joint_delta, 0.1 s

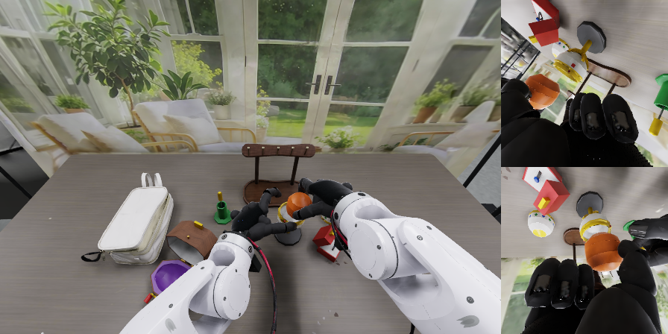R joints -80 -54 61 -110 -51 27 30, 497 -136 176, 18 54 -82, -95 30 0, 56, tips -35 -113 210, -19 -181 206, -10 -118 108, 4 -116 107, 15 -113 96. L joints 80 -79 -46 -85 39 20 13, 487 -80 139, 22 -90 -37, 97 24 0, 76, tips -50 112 200, -30 200 196, -8 128 111, 4 125 96, 20 119 86. Camera 167 -8 616, 73 1 -68, 2 -100 0

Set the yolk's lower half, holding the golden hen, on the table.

R500500500499500500500458t500500500i499499500 L499498501502500500501501
